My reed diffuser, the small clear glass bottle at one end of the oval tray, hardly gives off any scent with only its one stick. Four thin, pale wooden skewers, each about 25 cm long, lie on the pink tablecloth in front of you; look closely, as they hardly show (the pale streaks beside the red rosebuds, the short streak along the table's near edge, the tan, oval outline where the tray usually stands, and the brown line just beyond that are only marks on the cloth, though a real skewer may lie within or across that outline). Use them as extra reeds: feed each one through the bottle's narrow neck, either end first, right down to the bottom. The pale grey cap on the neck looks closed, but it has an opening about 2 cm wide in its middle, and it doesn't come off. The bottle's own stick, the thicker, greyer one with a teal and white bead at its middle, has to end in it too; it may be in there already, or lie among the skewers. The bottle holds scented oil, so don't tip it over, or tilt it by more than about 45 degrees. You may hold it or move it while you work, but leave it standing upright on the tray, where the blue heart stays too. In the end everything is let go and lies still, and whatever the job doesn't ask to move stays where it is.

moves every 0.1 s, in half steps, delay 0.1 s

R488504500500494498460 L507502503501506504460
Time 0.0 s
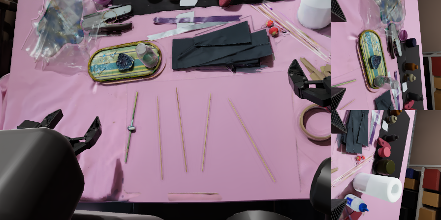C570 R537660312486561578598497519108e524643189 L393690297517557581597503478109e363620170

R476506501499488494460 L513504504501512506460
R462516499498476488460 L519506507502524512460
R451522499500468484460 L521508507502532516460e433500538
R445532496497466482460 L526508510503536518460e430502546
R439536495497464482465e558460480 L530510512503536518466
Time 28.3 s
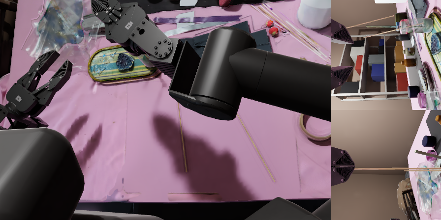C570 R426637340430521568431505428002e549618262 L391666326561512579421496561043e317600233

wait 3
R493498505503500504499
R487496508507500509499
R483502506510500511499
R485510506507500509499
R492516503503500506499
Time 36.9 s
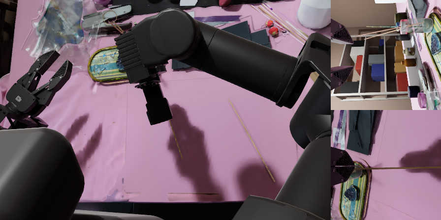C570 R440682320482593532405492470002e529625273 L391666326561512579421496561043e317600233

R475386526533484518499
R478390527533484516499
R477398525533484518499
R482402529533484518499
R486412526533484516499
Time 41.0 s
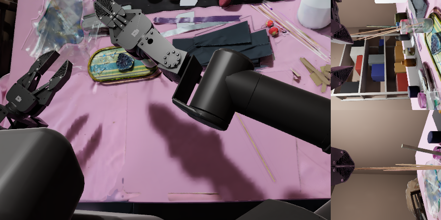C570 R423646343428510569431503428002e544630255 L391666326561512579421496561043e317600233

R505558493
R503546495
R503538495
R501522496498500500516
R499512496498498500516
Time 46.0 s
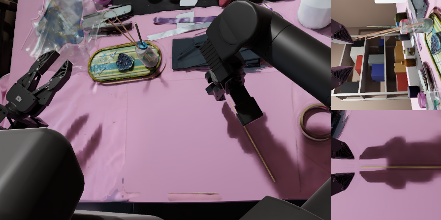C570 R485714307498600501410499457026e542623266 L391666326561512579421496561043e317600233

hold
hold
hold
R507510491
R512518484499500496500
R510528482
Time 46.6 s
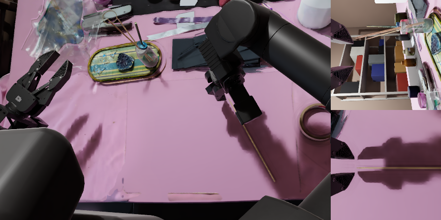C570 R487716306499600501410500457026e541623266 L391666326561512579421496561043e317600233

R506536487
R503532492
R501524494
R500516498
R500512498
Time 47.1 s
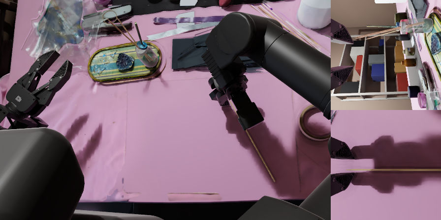C570 R487722305500600501410500457026e540625265 L391666326561512579421496561043e317600233

R500506498500500500474
R499504496500500500474
R502504498500500498482
R506504497
R506504497
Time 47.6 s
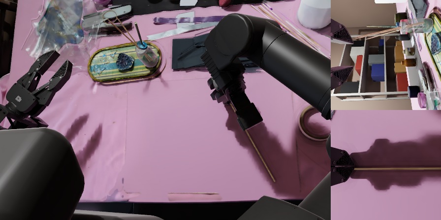C570 R487722305500600501410500457001e541625265 L391666326561512579421496561043e317600233

R506504497
R504504497
R500482500502500500500
R498458500504500501500
R481424509514496510500e543474488
R472402516520494515500e552468481
R463394525525494517500
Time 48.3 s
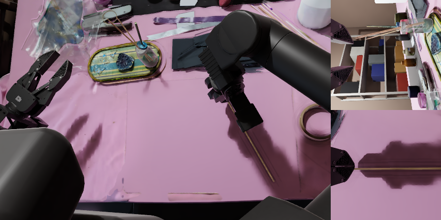C570 R484710305495600508411499455001e545622263 L391666326561512579421496561043e317600233

R456394531525494519500
R450398533525492519500
R449402538525492517500
R441406543525494517500
R438408545525494519500
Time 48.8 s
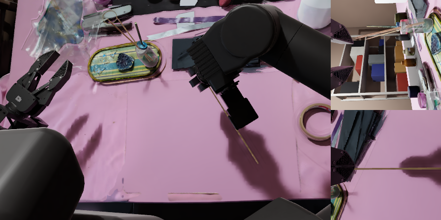C570 R470683314477593529415496448001e551617262 L391666326561512579421496561043e317600233

R434410550527492518500
R433414552527492518500
R429416553527492520500
R427418553527492520500
R426420551527492520500
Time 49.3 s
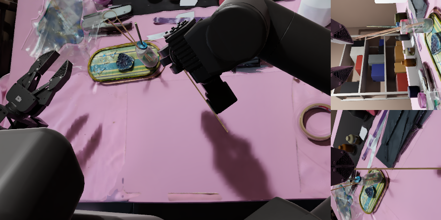C570 R455665326462581546419495442001e549617265 L391666326561512579421496561043e317600233

R424420551527492520500
R426424549529492522500
R426424547532490524500
R434434536529490522500
R441440529529490522500
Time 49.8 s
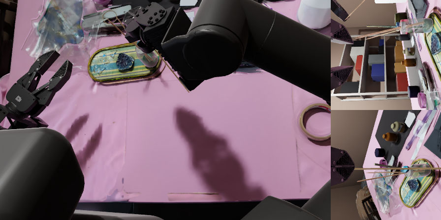C570 R437647339445557561424497435001e545619266 L391666326561512579421496561043e317600233

R454446515530490524500
R464454501529490522500
R482468488525492519500
R491474481521492517500
R498486484514494510500
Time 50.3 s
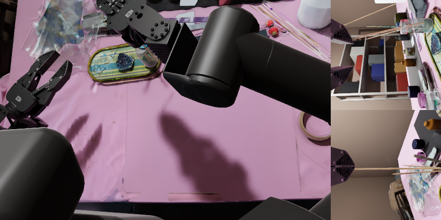C570 R429634341432528567430501428001e547623261 L391666326561512579421496561043e317600233

R499492490507496507500
R497494494
hold
hold
hold
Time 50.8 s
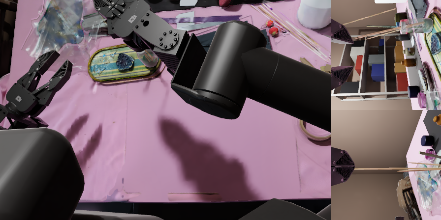C570 R428633340430524567431501427001e548624257 L391666326561512579421496561043e317600233

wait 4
R495496507505502503500
R488494514507502507500
R480500515505500509500
R478500519507500509500
R482504517505500507500
R486508512503500506500
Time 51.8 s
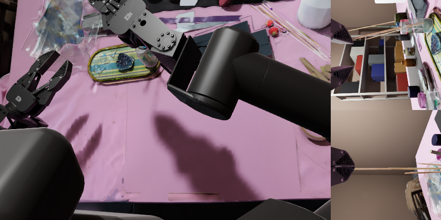C570 R425631344429514569431501428001e545627257 L391666326561512579421496561043e317600233

R491512507
R494518501
R500524498
R502530498
R504544497
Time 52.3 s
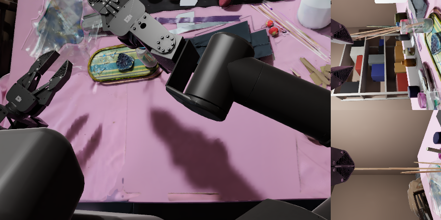C570 R424635344429512569431501428001e544630256 L391666326561512579421496561043e317600233

R505556495
R505566495
R505568495
R505562495
R505558493
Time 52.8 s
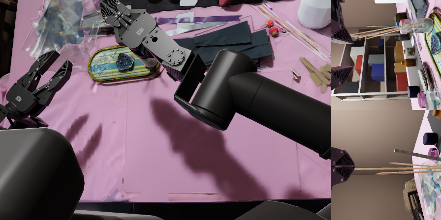C570 R425649344429512569431502428001e543633252 L391666326561512579421496561043e317600233

R503544495
R501536496
R500518498500500502516
R500510498500500502516
R500502498500500500513
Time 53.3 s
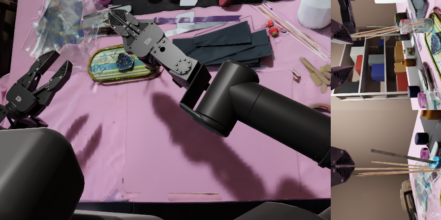C570 R426656343429511569430501428011e543634249 L391666326561512579421496561043e317600233

R500498498500500500505
R511484490
R522474483
R534458471
R543446462
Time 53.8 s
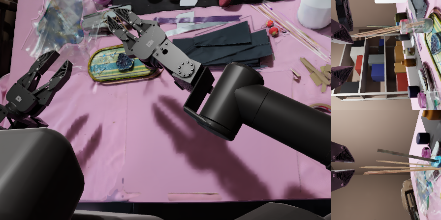C570 R429651339428511569431501428015e547631247 L391666326561512579421496561043e317600233

R545448461500500500528
R541456464500500498528
R531470473500500498521
R522478483500500500508
R511490492
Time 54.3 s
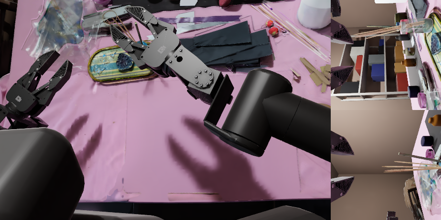C570 R438641330428512569431501428042e557624243 L391666326561512579421496561043e317600233

R504494499
R502498502
hold
hold
hold
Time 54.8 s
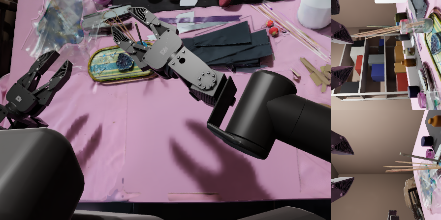C570 R438641330428512569431501428043e559623242 L391666326561512579421496561043e317600233

hold
hold
hold
hold
hold
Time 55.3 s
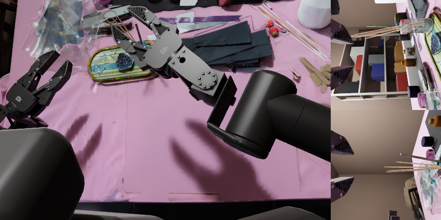C570 R438641330428512569431501428043e559623242 L391666326561512579421496561043e317600233

hold
hold
hold
hold
hold
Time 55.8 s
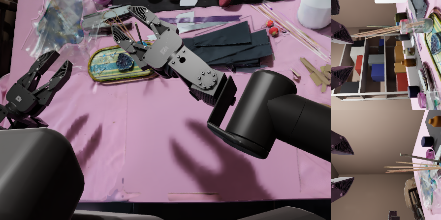C570 R438641330428512569431501428043e559623242 L391666326561512579421496561043e317600233

done
